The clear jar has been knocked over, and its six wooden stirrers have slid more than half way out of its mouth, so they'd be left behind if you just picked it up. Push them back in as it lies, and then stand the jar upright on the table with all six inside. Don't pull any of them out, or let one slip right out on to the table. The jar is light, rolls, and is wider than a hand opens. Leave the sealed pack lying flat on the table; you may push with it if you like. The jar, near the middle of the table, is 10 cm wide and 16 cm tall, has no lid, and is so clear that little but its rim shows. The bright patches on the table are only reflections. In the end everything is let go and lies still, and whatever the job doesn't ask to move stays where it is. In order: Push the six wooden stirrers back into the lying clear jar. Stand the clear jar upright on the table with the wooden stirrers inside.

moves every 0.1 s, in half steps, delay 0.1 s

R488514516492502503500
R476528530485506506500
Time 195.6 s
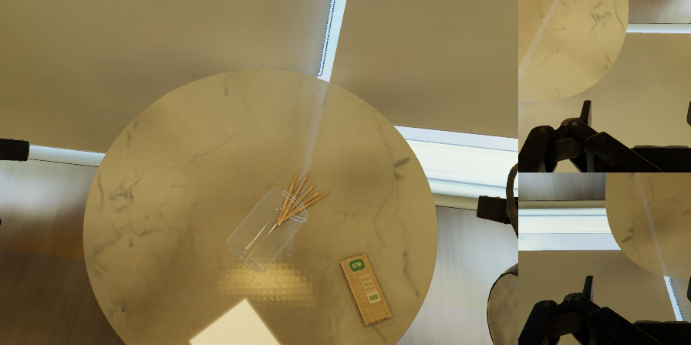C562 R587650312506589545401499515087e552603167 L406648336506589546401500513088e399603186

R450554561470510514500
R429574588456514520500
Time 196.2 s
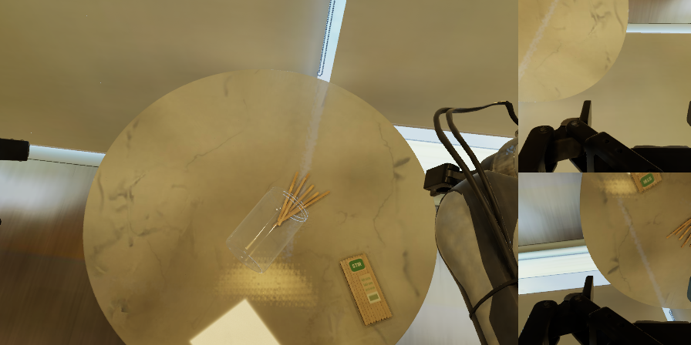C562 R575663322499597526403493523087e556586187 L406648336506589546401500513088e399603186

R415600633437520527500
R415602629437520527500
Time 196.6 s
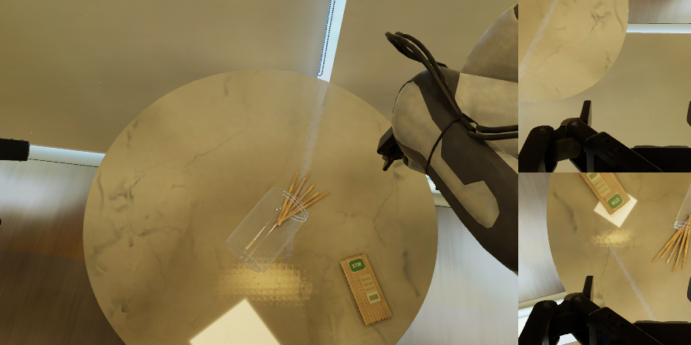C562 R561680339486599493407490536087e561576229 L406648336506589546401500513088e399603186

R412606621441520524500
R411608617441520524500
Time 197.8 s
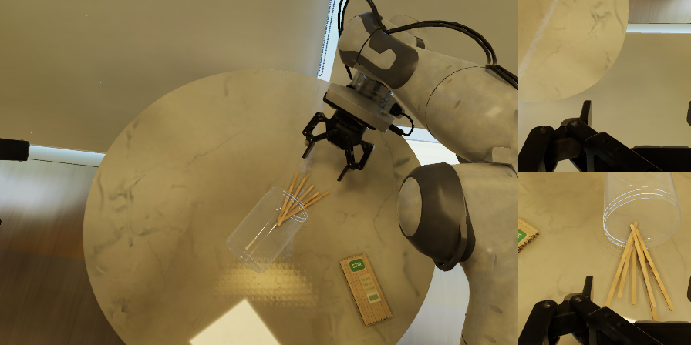C562 R532727364453564440421500561087e567625301 L406648336506589546401500513088e399603186

R494484517497504505500
R496480515496504503500
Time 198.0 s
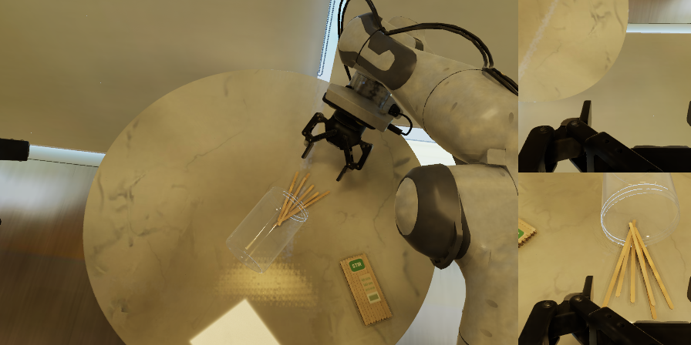C562 R532729365452563439421500561087e567629303 L406648336506589546401500513088e399603186

R497482510496504503500
R497486508496504503500
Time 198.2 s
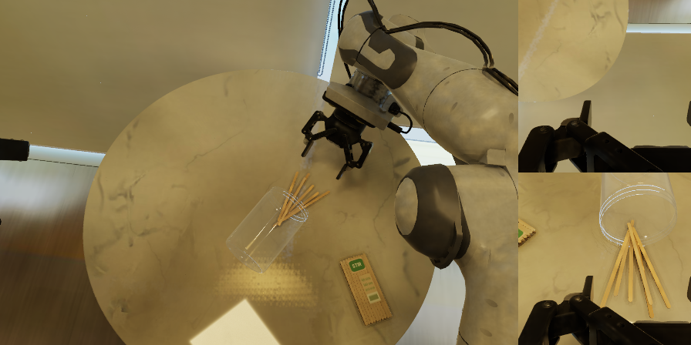C562 R532728366452563439421500561087e567629303 L406648336506589546401500513088e399603186

R497492506
R499498504
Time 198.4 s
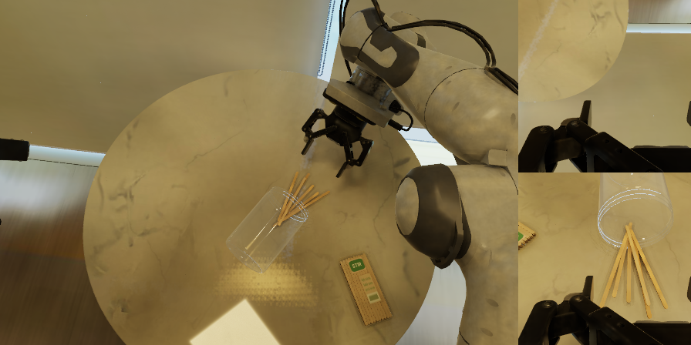C562 R531726366451562439422500562087e568629303 L406648336506589546401500513088e399603186

hold
hold
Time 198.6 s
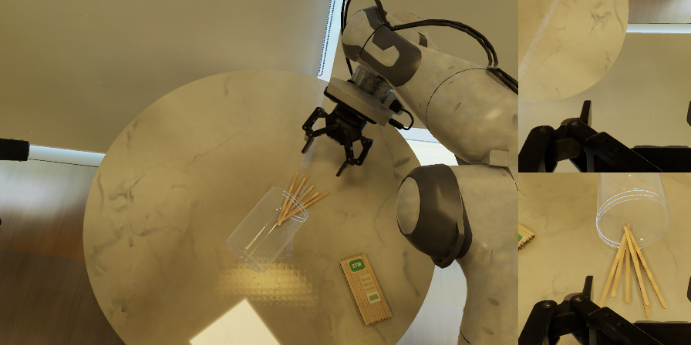C562 R532726367451562439422500563087e568630303 L406648336506589546401500513088e399603186

hold
hold
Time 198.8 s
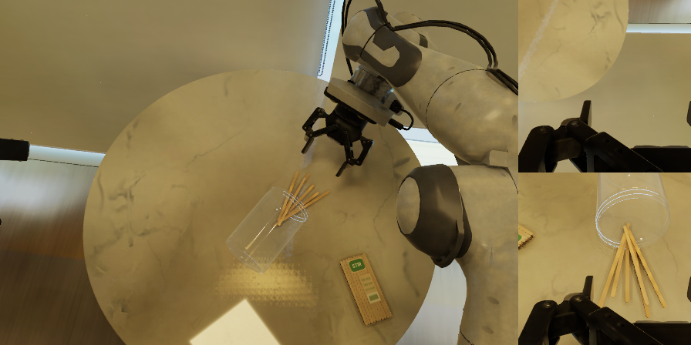C562 R531726367450561439422500563087e568630303 L406648336506589546401500513088e399603186

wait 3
R489522491
R477546483
R466572474
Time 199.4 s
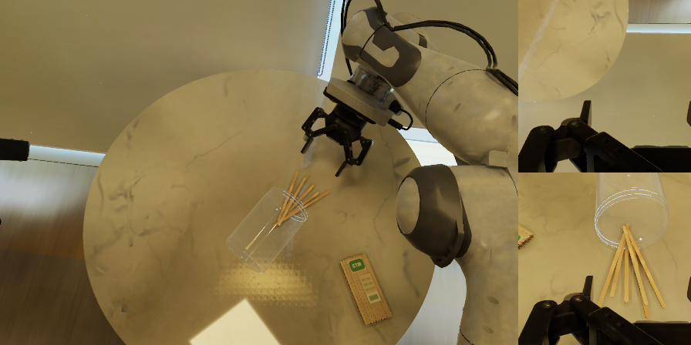C562 R531727367450561439422500563087e568631303 L406648336506589546401500513088e399603186

R462592471
R466590470
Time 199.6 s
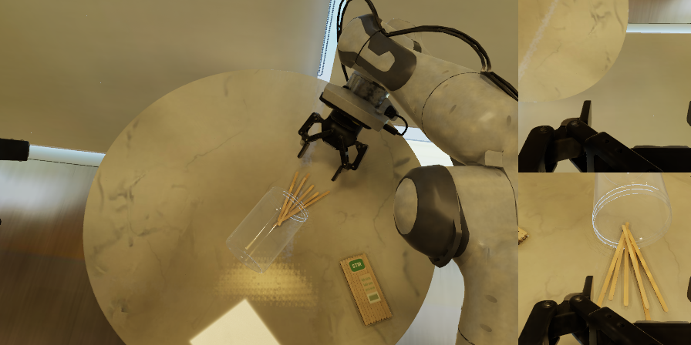C562 R529731365450560438422500563087e568632304 L406648336506589546401500513088e399603186

R474578473
R483562478
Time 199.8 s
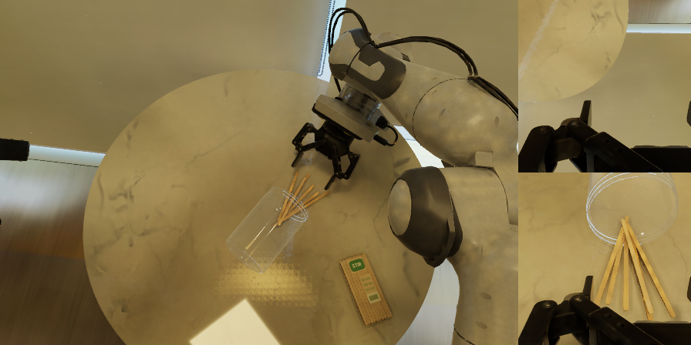C562 R526737364450560438422501563087e567634304 L406648336506589546401500513088e399603186

R490550483
R494542489
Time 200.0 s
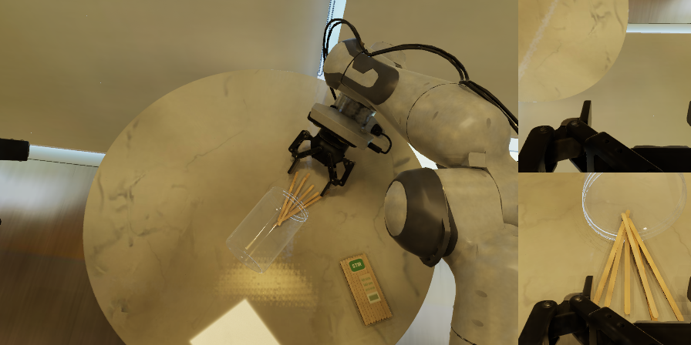C562 R524742362450560437423502563087e566635305 L406648336506589546401500513088e399603186

R497538492
R497530494
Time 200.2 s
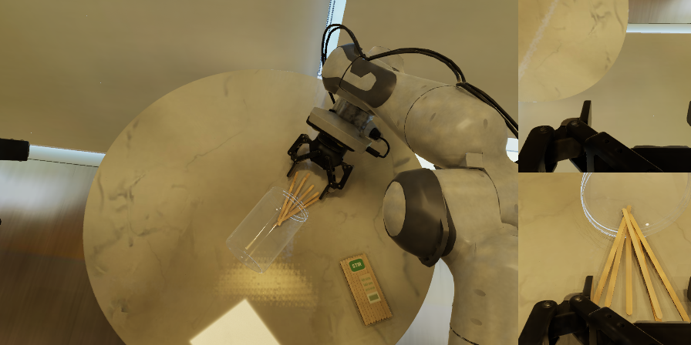C562 R524745361450560438423502563087e566636305 L406648336506589546401500513088e399603186

R497526494
R500520498506498499491
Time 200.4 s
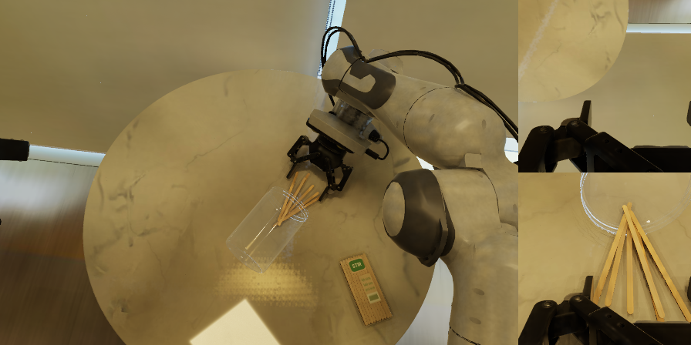C562 R524746361450560438423501564087e566637305 L406648336506589546401500513088e399603186

R500520498506498499491
R502518500504498497481
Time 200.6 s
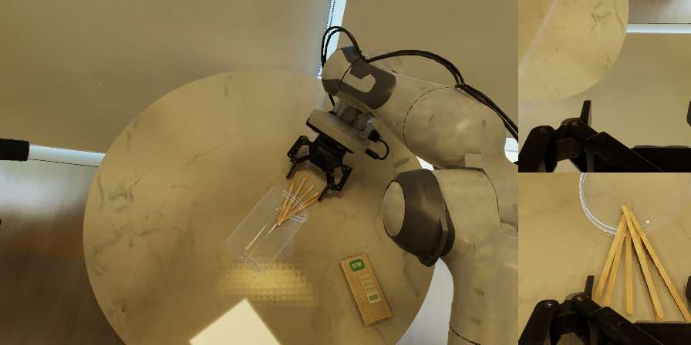C562 R524746361449560438423501564081e566637305 L406648336506589546401500513088e399603186

R508520497504496497489
R508518497504496497477
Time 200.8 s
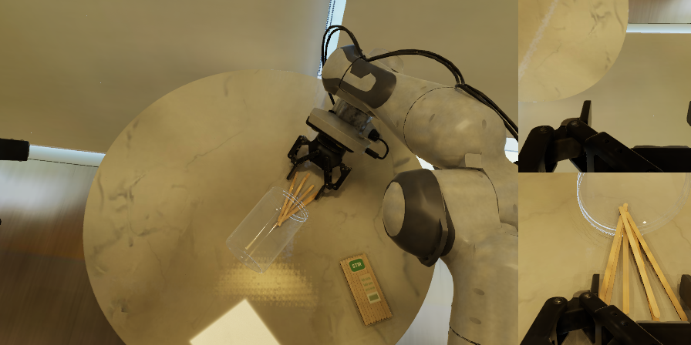C562 R523745362449560438423500564076e566637305 L406648336506589546401500513088e399603186

R512518496503496495486
R512518496503496495471
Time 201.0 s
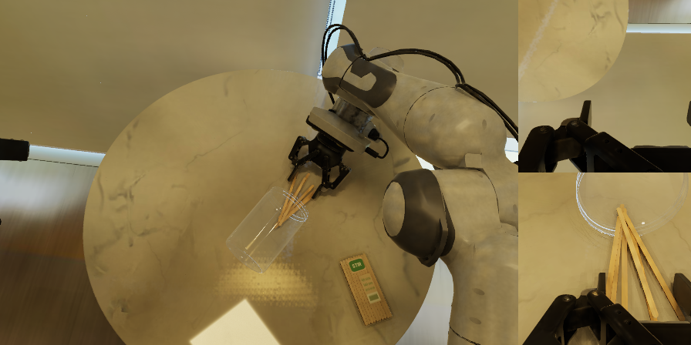C562 R523745362449560438423500564061e566637305 L406648336506589546401500513088e399603186

R514518498503496495481
R514518498503496495467
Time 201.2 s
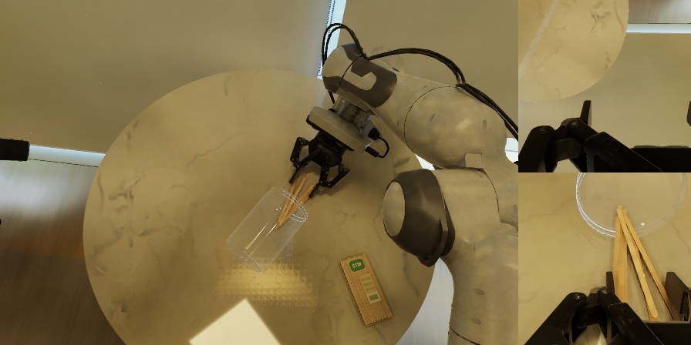C562 R523744362449559438423500564049e566637305 L406648336506589546401500513088e399603186

R514518498503496495474
R514520498503496495466
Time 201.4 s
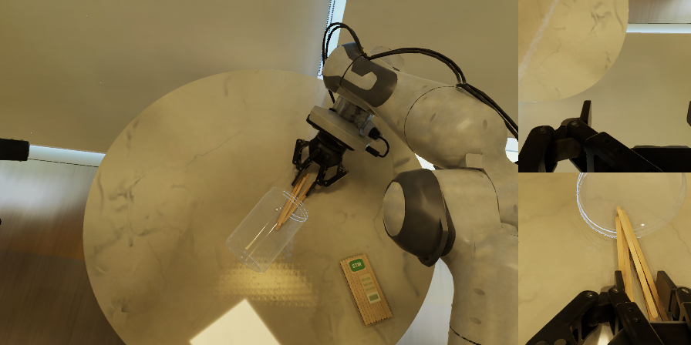C562 R523744362449559438423500564036e566637305 L406648336506589546401500513088e399603186

R514520500505496495476
R514520500505496495482
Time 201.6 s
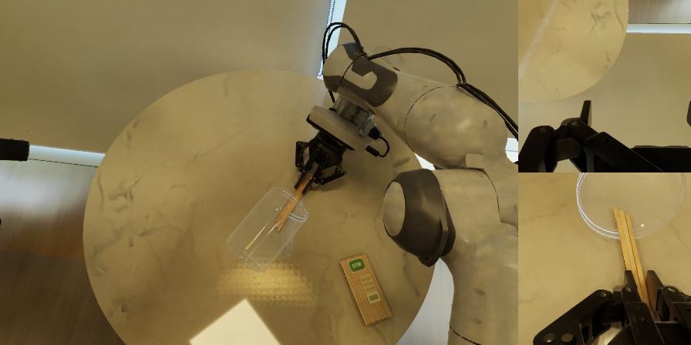C562 R523744362448559438423500564017e566637305 L406648336506589546401500513088e399603186

R514520500505496495485
R514520500505496495485
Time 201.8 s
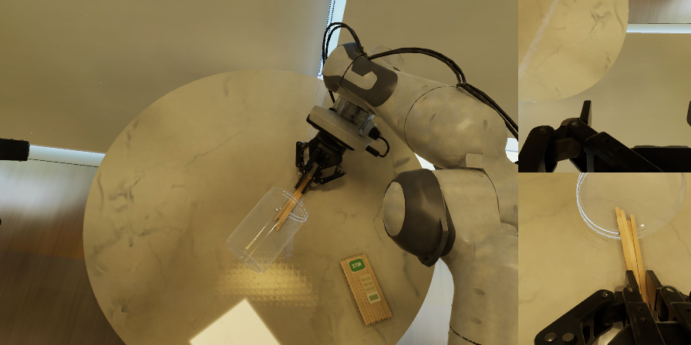C562 R523744362448559438423500564015e566637305 L406648336506589546401500513088e399603186

R514520500505496495485
R516508498505496495490
R516498496505496495490
R515488492505496495490
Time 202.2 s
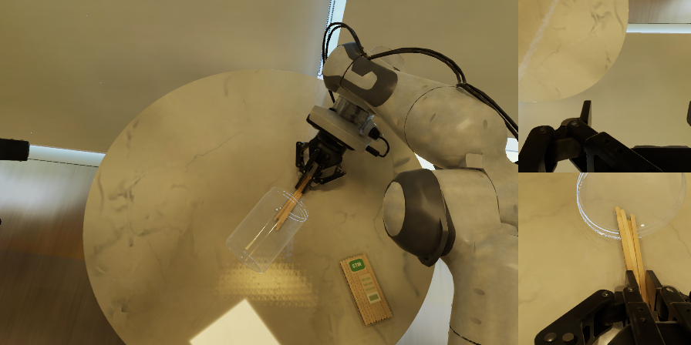C562 R523744362449559438423500564015e566637305 L406648336506589546401500513088e399603186

R513478488503496495490
R506476483
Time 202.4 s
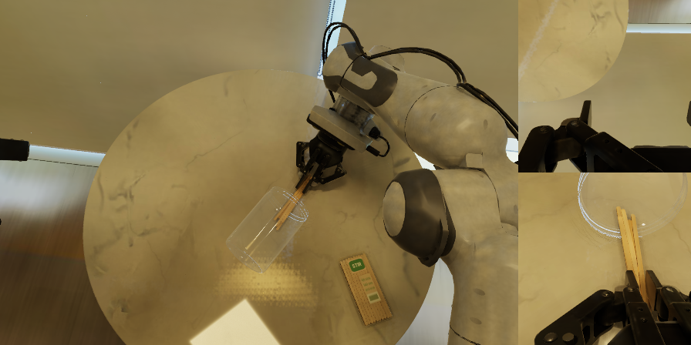C562 R524744362449560438423500564015e566637305 L406648336506589546401500513088e399603186

R499476476
R498478474
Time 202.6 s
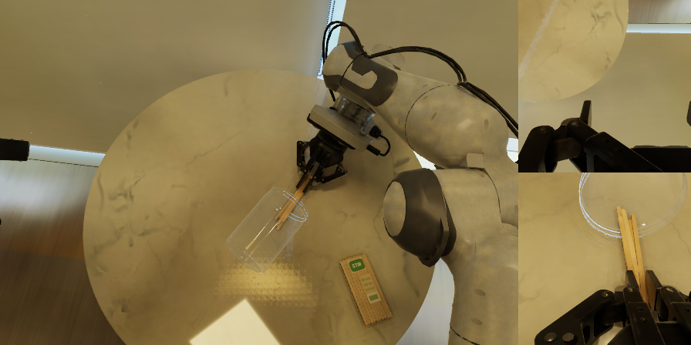C562 R524743362449560438423500563015e566636305 L406648336506589546401500513088e399603186

R499482478
R500484482
